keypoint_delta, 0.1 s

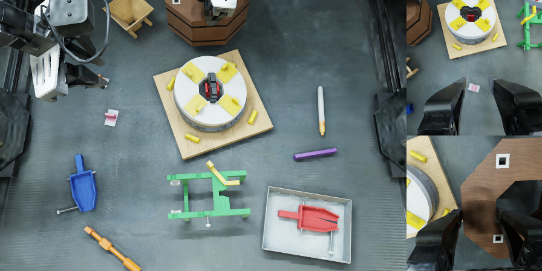R 9 606 484, -26 97 -2, -6 0 100, 47. L -176 518 293, 57 81 9, 15 0 -99, 32. Camera 722, 0 94 33, 100 0 0

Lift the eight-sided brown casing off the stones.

R503518505499500543505500455 L502502501498501495497502504
